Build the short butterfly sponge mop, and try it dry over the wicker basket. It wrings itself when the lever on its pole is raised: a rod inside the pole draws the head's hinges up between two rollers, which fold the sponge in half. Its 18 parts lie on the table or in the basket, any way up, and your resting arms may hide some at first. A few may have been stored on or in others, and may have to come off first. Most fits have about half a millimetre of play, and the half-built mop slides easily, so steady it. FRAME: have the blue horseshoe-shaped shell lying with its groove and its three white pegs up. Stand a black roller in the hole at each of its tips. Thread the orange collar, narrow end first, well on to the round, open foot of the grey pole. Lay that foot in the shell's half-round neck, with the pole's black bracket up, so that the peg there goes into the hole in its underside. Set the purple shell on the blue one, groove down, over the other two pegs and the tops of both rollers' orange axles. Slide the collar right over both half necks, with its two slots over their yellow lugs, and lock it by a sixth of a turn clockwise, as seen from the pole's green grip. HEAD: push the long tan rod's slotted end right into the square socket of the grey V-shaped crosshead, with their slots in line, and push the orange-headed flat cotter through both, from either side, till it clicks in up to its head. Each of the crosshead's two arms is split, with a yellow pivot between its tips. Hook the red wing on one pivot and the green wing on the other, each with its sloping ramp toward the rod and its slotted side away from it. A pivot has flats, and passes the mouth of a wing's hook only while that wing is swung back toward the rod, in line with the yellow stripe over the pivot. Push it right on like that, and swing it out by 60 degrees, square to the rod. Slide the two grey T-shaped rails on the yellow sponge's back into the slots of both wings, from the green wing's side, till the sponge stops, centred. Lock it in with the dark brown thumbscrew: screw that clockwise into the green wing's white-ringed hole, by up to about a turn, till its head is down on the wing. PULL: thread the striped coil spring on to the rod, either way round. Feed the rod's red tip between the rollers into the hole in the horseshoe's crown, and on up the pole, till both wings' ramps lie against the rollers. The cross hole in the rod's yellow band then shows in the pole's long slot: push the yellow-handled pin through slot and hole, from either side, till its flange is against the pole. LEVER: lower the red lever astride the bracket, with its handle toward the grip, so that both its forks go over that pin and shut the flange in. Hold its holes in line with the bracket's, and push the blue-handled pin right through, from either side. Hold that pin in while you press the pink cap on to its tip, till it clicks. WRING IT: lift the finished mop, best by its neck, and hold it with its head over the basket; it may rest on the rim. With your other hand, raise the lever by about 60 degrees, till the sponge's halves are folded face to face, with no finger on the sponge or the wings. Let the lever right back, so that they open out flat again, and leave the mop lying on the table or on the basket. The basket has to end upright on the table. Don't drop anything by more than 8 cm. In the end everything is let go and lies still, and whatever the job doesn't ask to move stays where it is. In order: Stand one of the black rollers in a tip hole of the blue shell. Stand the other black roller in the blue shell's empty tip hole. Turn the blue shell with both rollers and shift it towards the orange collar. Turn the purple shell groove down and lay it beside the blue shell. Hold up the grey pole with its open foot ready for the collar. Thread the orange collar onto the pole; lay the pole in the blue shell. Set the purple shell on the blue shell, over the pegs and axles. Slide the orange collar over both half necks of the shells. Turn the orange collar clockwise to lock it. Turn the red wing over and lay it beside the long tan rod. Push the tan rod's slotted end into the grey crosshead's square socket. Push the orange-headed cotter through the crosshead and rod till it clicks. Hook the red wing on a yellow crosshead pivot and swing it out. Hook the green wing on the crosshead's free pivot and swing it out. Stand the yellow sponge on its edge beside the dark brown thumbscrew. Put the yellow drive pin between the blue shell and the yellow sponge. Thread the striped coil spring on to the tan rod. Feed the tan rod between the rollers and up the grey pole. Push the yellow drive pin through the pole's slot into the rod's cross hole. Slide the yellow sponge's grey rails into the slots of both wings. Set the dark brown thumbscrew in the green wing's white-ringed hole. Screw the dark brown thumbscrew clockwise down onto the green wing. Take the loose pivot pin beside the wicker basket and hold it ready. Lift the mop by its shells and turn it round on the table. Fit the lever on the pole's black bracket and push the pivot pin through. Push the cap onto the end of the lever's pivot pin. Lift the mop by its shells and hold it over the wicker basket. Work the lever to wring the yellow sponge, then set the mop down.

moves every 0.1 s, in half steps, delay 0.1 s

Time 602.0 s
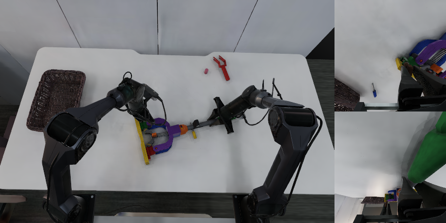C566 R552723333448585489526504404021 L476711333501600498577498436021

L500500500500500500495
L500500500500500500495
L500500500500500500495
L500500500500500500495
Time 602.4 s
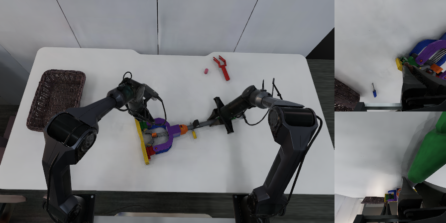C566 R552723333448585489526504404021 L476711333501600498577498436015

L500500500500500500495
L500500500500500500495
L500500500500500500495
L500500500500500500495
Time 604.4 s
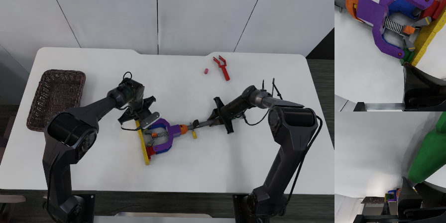C566 R552723333448585489526504404021 L474711333502600498423500437009

hold
hold
hold
hold
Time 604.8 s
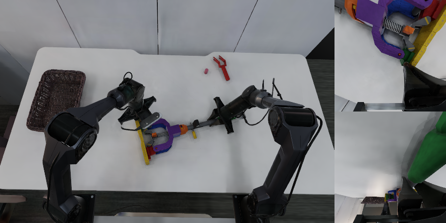C566 R552723333448585489526504404021 L474711333501600498422500437009

hold
hold
hold
hold
L500500500500500500528
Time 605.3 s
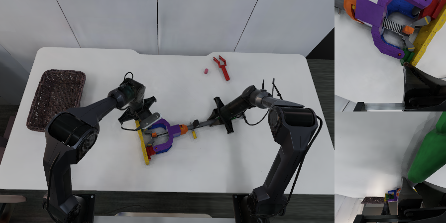C566 R552723333448585489526504404021 L474711333501600498422500438009

L500500500500500500528
L500500500500500500515
hold
hold
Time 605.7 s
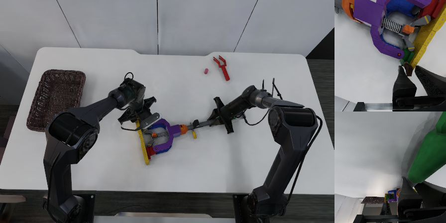C566 R552723333448585489526504404021 L473711333500600498421499438036

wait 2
L500498500500454498500
L500498500498410499500
L500498502498374499500
L502498501498362499500
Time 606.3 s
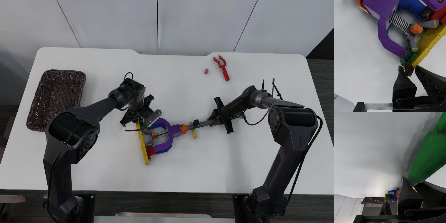C566 R552723333448585489526504404021 L474711333500600498441499419036

L502498501498360499500
L502496501498360499500
L502496501497358497500
L502498501497358497500
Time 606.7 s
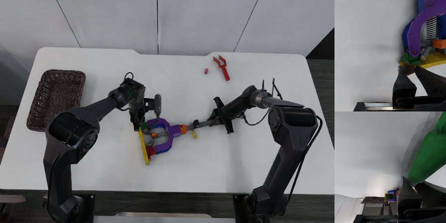C566 R552723333448585489526504404021 L475711332500600498523498403036

L504498501499358496500
L504496501499358496500
L502498501499358496500
L502498501499358496500
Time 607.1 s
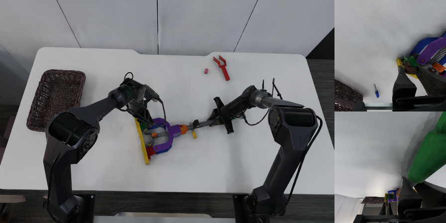C566 R552723333448585489526504404021 L476712333500600498580499440036

L502496501499358496500
L503496503499358496500
L503496503501358496500
L505496503501358496500
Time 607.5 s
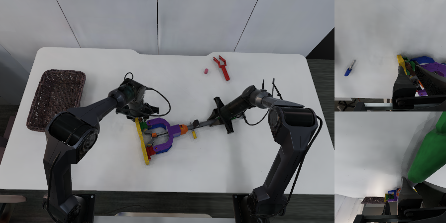C566 R552723333448585489526504404021 L476712334499600497599501513036

L505496503501402496500
L503494503501448498500
L503494503503482497500
L503494503503492497500
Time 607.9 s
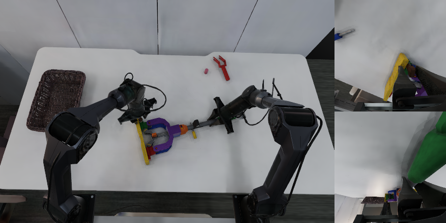C566 R552723333448585489526504404021 L475712334500600497581502559036

L503494505503494497500
L501494506503496497500
L501494506
L503496503
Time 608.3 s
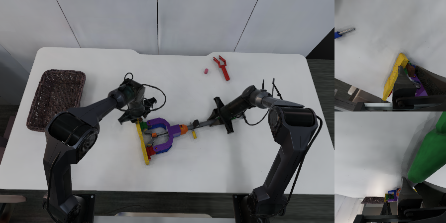C566 R552723333448585489526504404021 L476712335500600498579501561036

hold
hold
hold
L500500498500500498495
L500500500500500498495
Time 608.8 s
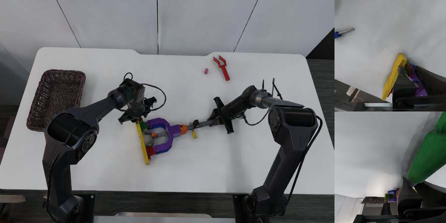C566 R552723333448585489526504404021 L476711335501600499579500561035

L500500500500500500495
L500500500500500500495
L500500500500500500495
L498500500500500500495
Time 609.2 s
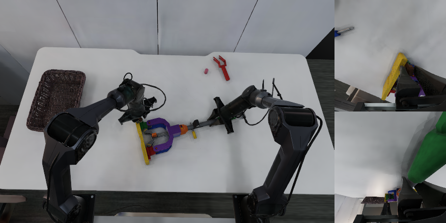C566 R552723333448585489526504404021 L476711335501600498579500562027

L498500500500500500495
L500500500500500500495
L500500500500500500495
L500500500500500500495
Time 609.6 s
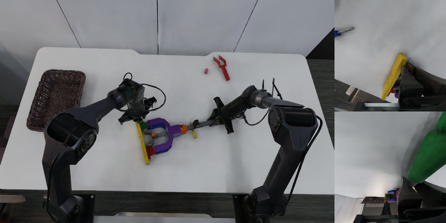C566 R552723333448585489526504404021 L476711335501600498579500562020

L500500500500500500495
L500500500500500500495
L500500500500500500495
L500500500500500500495
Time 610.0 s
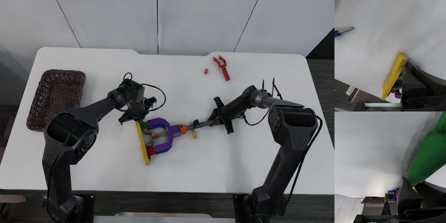C566 R552723333448585489526504404021 L476711335501600498579500562014

L500500500500500500495
L500500500500500500508
hold
hold
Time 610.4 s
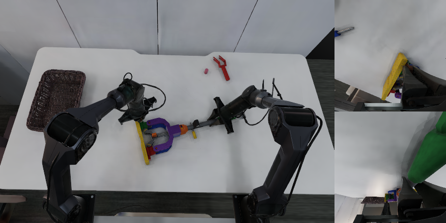C566 R552723333448585489526504404021 L476711335501600498579500562014

hold
L500500500500500500514
L500500500500500500506
hold
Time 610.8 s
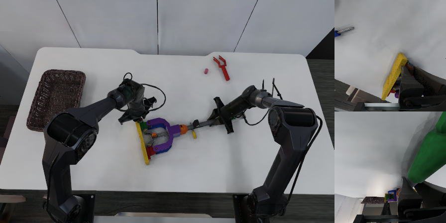C566 R552723333448585489526504404021 L476711335501600498579500562022

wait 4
L500496500
L500494500
L500494500500500500495
L500496500500500500495
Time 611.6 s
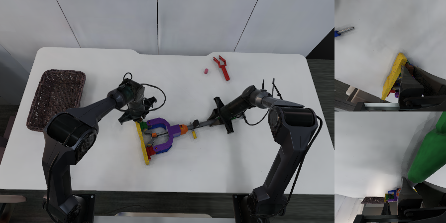C566 R552723333448585489526504404021 L476711335501600499579500562019

L500498500500500500495
L500498502500500500495
L500498502500500500495
L500498500500500500495
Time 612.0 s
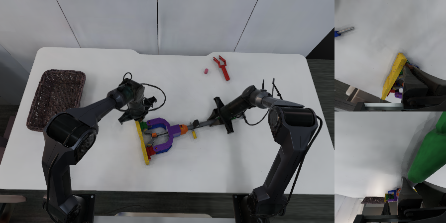C566 R552723333448585489526504404021 L476711335502600499579499562011

L500498502500500500495
L500498502500500500495
L500498500500500500495
L500498500500500500495
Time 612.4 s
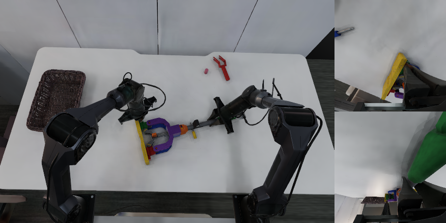C566 R552723333448585489526504404021 L476711335502600499579499562008

L500500500500500500508
hold
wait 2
L500500500500540500500
L500500500502578500500
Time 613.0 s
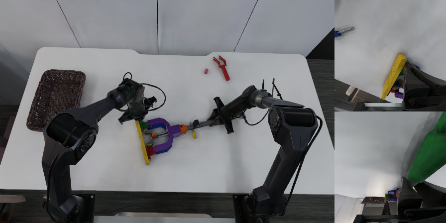C566 R552723333448585489526504404021 L476711335502600499580499560009

L500500502502606501500
L500502500502614501500
L500502500502618500500
L500504500502620500500
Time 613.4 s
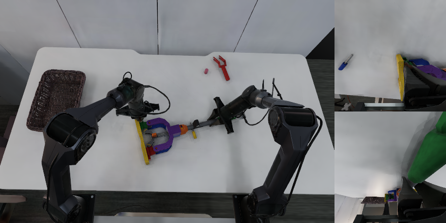C566 R552723333448585489526504404021 L477710334502600499600498509009

L500504500502620500500
L500506500502618501500
L500506500502618501500
L500508500502618501500
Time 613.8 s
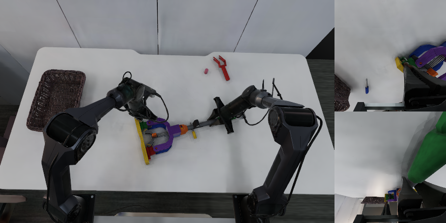C566 R552723333448585489526504404021 L476710333502600498584498445009

L500508500502620501500
L500508500502620501500
L498510500502620501500
L498510500502620501500
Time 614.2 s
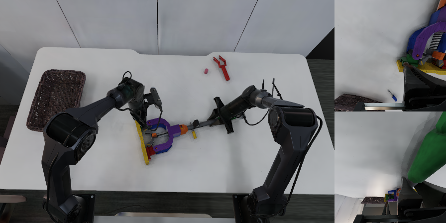C566 R552723333448585489526504404021 L476710332502600498532498405009

L498510500500582502500
L498510500500544502500
L498510500499514502500
L498510500
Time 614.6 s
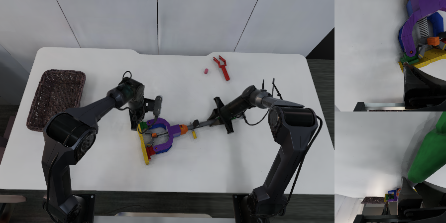C566 R552723333448585489526504404021 L475710332502600498490498401009

L498510500
L498510500
L500510500
L500508500
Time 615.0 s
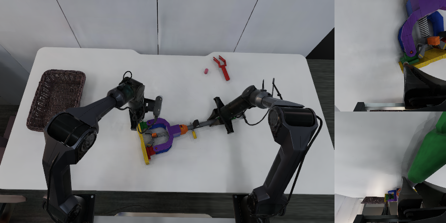C566 R552723333448585489526504404021 L475710332502600498489498401009

L498506500
L498504499
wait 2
L500502498500530502500
L499502496500560502500
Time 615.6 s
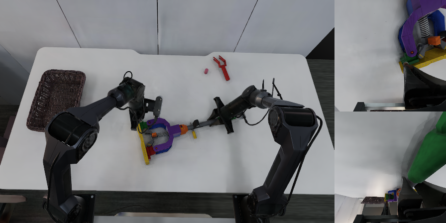C566 R552723333448585489526504404021 L475711333501600497485498401009

L498502499502582500500
L500500498502590500500
L500500498502592500500
L497500497502592501500
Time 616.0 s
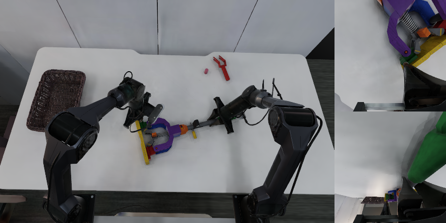C566 R552723333448585489526504404021 L474711333501600497447498415009

L498500499500562502500
L498500499500532502500
L498500499500510500500
hold
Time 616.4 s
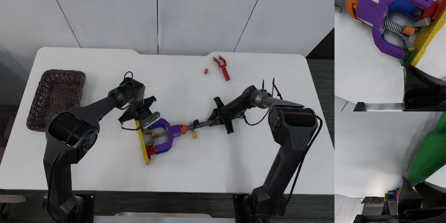C566 R552723333448585489526504404021 L474711333501600497422499437009

hold
hold
hold
hold
L500500498500500500528
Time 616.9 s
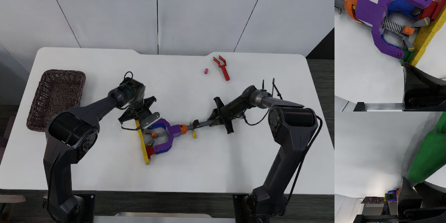C566 R552723333448585489526504404021 L474711333501600497422499438009

L500500498500500500528
L500500498500500500515
hold
hold
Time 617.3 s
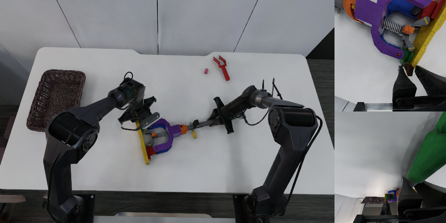C566 R552723333448585489526504404021 L474711333501600497422499438036

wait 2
L500496500500456500500
L500496502498410500500
L502494501498376500500
L502494501498364500500
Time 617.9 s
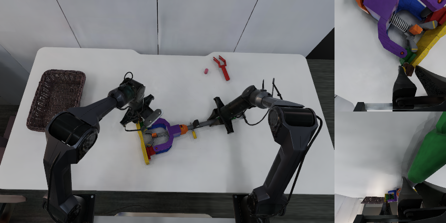C566 R552723333448585489526504404021 L474711333501600498441498419036

L502492501498360500500
L502492501498360499500
L502492501498360499500
L502492501498360499500
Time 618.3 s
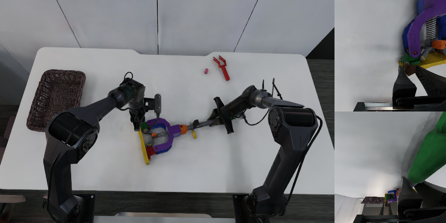C566 R552723333448585489526504404021 L475711333500600498514498401036

L502492500498358499500
L504494499498358499500
L504494499497358497500
L504494499497358497500
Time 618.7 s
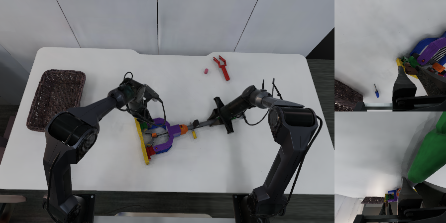C566 R552723333448585489526504404021 L476711333500600498580499440036

L504494499499358496500
L504492501500358498500
L507492502500358498500
L505494503500358498500
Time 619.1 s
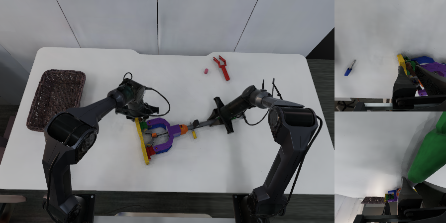C566 R552723333448585489526504404021 L475711334500600497597501524036

L505492505501404498500
L505492505501448498500
L505492505501482498500
L505494505501494498500
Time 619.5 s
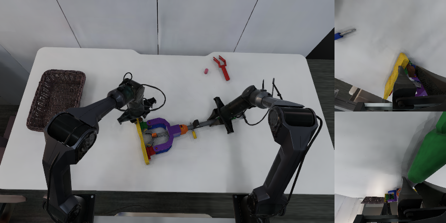C566 R552723333448585489526504404021 L475711334500600497580502560036

L505494505
L505492505
L505494505
L503494505
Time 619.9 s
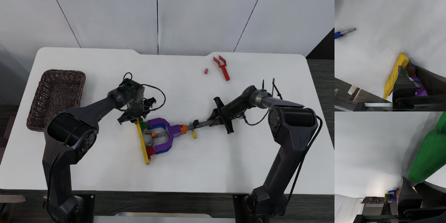C566 R552723333448585489526504404021 L475711334500600497579502561036

L503494503
L502496501
hold
hold
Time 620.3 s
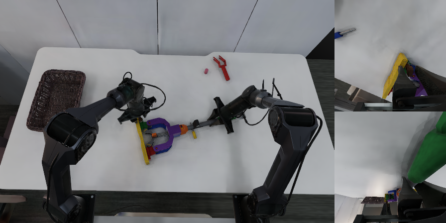C566 R552723333448585489526504404021 L476711335501600498579501561036

hold
L500500500500500500495
L500500500500500500495
L500500500500500500495
L500500500500500500495
L500500500500500500495
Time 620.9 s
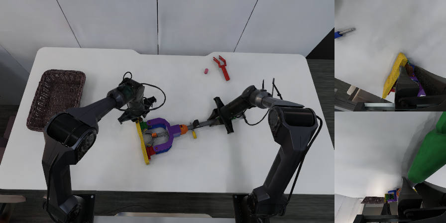C566 R552723333448585489526504404021 L476711335501600498579501561029

L500500500500500500495
L500500500500500500495
L500500500500500500495
L500500500500500500495
